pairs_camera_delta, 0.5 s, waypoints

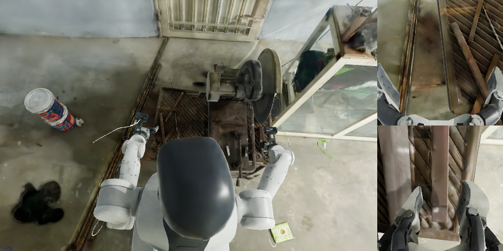R 466 99 1348, -1 -26 96, 100 2 1, 48. L -243 -7 1312, 13 -52 85, 98 19 -3, 126. Camera 1343, 2 -37 -93

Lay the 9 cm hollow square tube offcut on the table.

R: position x=-4 y=-5 z=+45 rotation rx=+0.1 ry=-0.3 rz=-0.2 grip=-1
